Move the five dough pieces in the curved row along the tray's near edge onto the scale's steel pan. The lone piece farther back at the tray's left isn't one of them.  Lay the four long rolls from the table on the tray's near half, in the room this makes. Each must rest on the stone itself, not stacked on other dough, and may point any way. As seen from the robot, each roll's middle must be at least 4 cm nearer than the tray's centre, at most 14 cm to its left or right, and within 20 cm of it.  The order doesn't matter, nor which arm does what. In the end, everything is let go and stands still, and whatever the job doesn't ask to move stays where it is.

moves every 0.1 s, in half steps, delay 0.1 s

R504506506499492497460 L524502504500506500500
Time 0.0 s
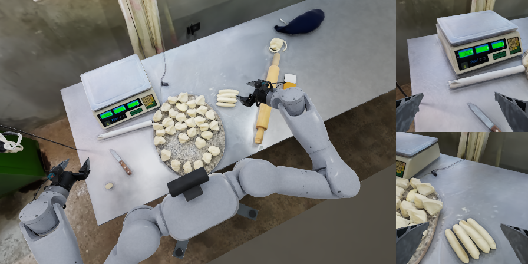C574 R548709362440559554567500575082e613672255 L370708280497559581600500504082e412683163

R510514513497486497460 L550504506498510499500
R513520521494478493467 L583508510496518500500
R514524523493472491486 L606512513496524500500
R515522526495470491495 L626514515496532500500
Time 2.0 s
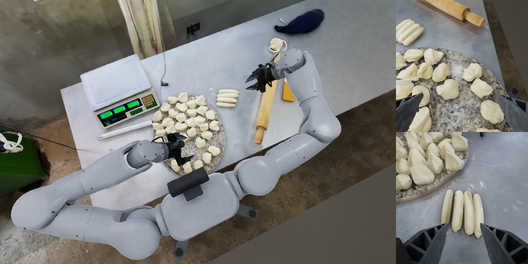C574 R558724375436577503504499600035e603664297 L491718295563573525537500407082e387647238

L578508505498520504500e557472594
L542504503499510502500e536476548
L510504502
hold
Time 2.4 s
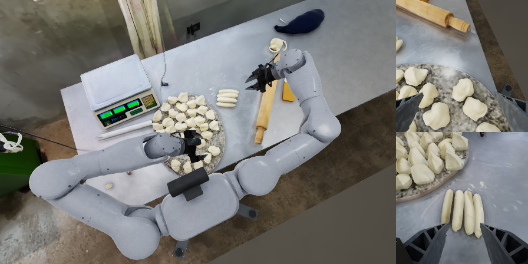C574 R558724375436577503504500600035e603664297 L504719296565574517526500403082e396643256

hold
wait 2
R495516511 L508520501500502500500
R491534520 L517538501500504500500
R487554531 L526560496498508499500
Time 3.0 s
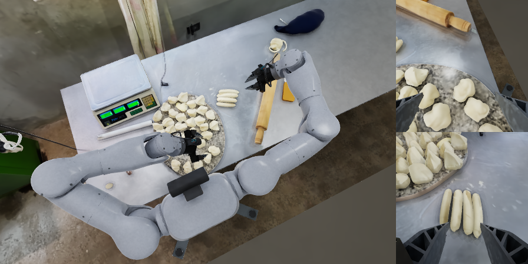C574 R558726377436577503504499600035e601665299 L505722296565574517525501403082e397644258

R484566537 L532572496498512499500e543510558
R485562530 L528566497497510501500e547498553
R487550525 L519554497498508504500
R492526514 L510528498
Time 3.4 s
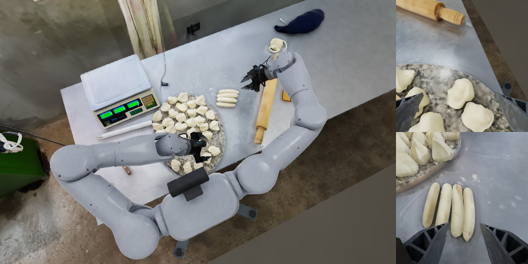C574 R555737383436576503504499600035e596666307 L511734296566574513518500402082e404646267

R496510505 L503510497e509496508
Le506492502
hold
hold
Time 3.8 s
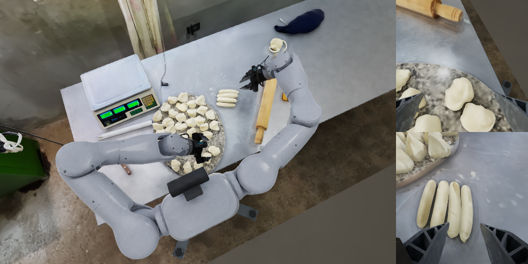C574 R555739384436577503504500600035e593667309 L512736296566574511517500401082e406647269

hold
L520524504500494500500
L538546508500490500500
L542570498498490499500e556530552
L538582499498490499500e563532551
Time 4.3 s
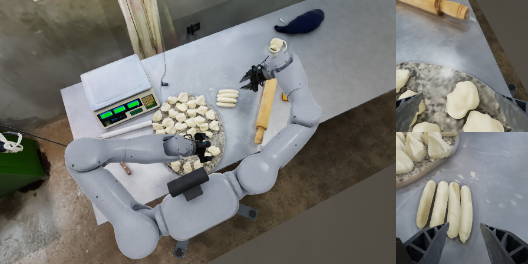C574 R554739384436577503504500600035e593667309 L516742298565574516523501403082e410651273

L516574494
L505554493
L501528498e523500512
L501510498e518488508
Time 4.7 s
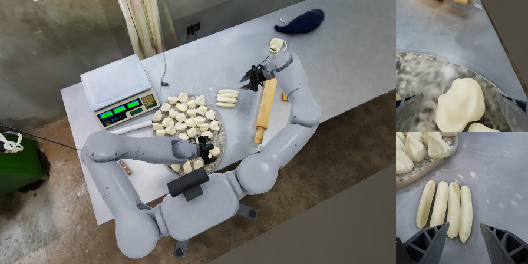C574 R554739384436577503504500600035e593667309 L520754297565574517526500403082e418656280

hold
hold
hold
hold
L500500500500500500460
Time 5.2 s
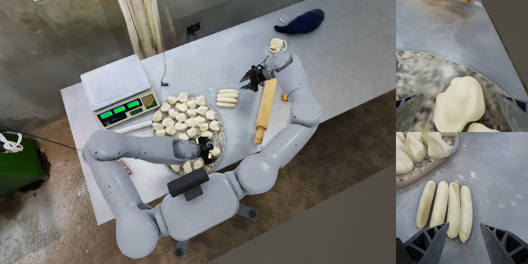C574 R554739384436577503504500600035e593667309 L520755297565574517526500403082e420654281

L501500498500500500460
L500500500500500500468e517480505
L500500500500500500484e517480505
L498500499501500503484
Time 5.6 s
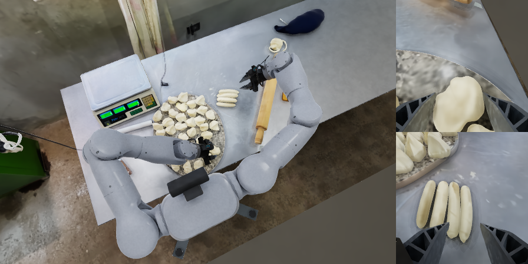C574 R554739384436577503504500600035e593667309 L520755297565574517526500403053e421653281

L500500500500500500485
hold
L499476502
L497454503
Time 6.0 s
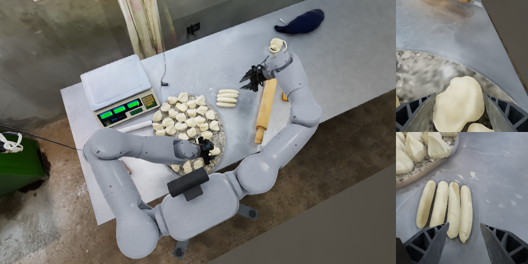C574 R554739384436577503504500600035e593667309 L520755297564574517526500403052e421651281

L483426514500494500490e490426474
L470410524500488500490e478416460
L443416552504480500490
L421432568503474499490
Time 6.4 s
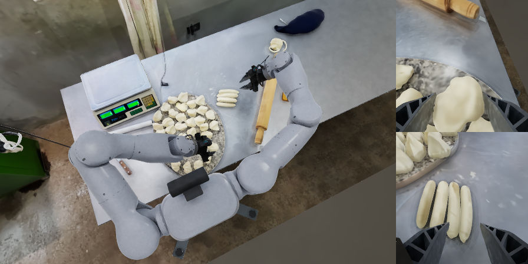C574 R554739384436577503504500600035e593667309 L515741301563575521532499405052e417640275

L403456580502468501490
L396472584502464501490
L394482585500462500490e450502450
L394482585500462500490e454510454
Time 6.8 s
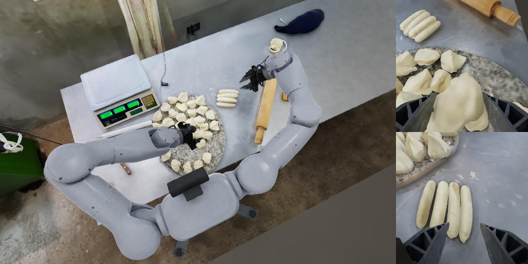C574 R554739384436577503504500600035e593667309 L496732316557575535552500415052e407634264

L396480584501460498490
L396482584503458499490
L394482585502458501490
L393482582500458500490
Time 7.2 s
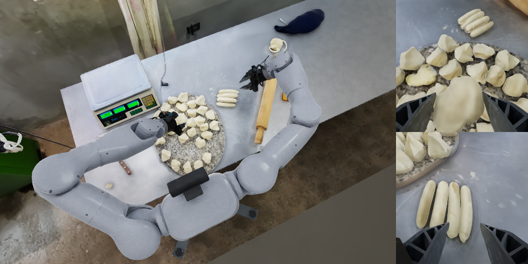C574 R554739384436577503504500600035e593667309 L474729333545575549574500433052e400636257

L394480585502458501490
L394480585502458501490
L395480583502458501490e491518501
L396480584502458501490e495520507
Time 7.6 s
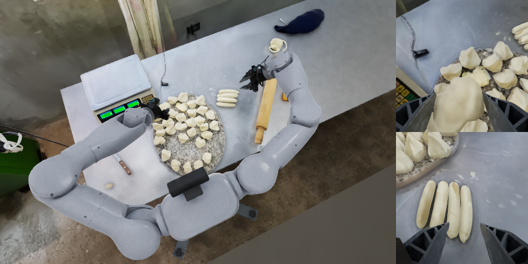C574 R554739384436577503504500600035e593667309 L452726350527575560591500459052e399637255

L399482583501458498490
L399480583503460499490
L399480583502462501490
L399482583502462501490
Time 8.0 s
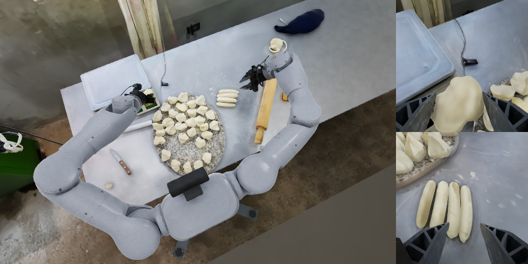C574 R554739384436577503504500600035e593667309 L431722366508575566599500488052e399640258

L400484586502464501490
L401490584502466501490
L401500584502468501490
L404510581500470500490
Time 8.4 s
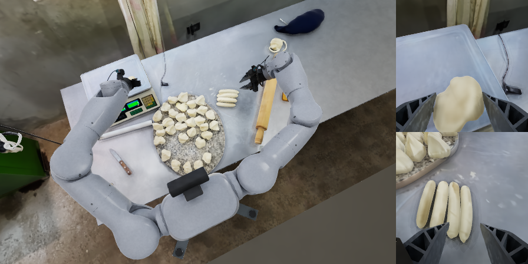C574 R554739384436577503504500600035e593667309 L409720383491575566599500514052e405646267

L426532566500478500490
L447550551502486501490
L476554527502492501490
L493546510
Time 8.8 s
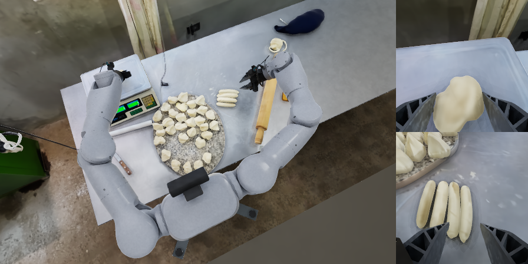C574 R554739384436577503504500600035e593667309 L394728394482575564596500528052e414657278

L505522504e516506509
L503504503e512494507
L503496503
L505496504
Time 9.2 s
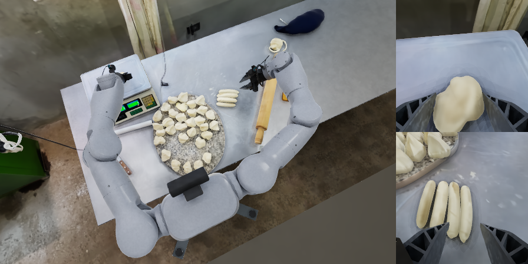C574 R554739384436577503504500600035e593667309 L394732395481574564596499529052e417660280

L503496503
L505496504
L503496503
L503498503
